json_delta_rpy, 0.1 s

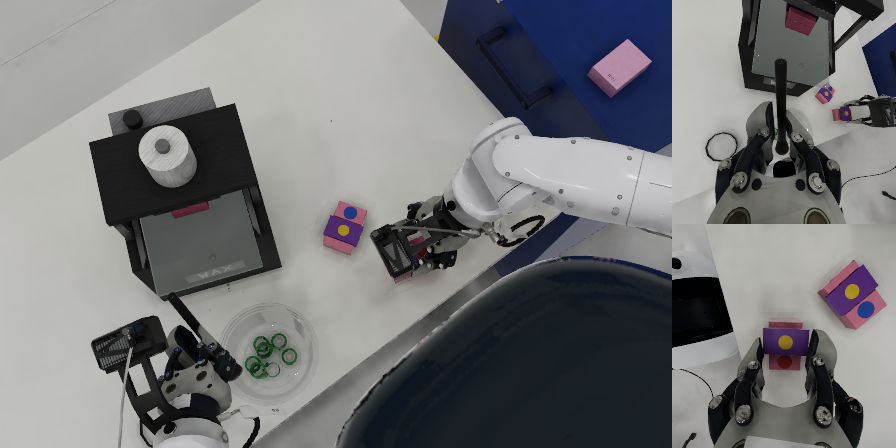R 355 -213 43, 12 48 -87, 97 -24 1, 56. L 417 86 208, 69 -44 -58, -33 -90 29, 10. Camera 207 51 1052, 24 -20 -95, -65 -76 0

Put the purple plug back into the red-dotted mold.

{"right": {"position": {"x": 1.1, "y": -0.7, "z": 0.6}, "grip": 0.35}, "left": {"position": {"x": 11.7, "y": 15.4, "z": -3.8}, "rotation": {"roll": 0.6, "pitch": 6.4, "yaw": 4.0}, "grip": 0.00}}
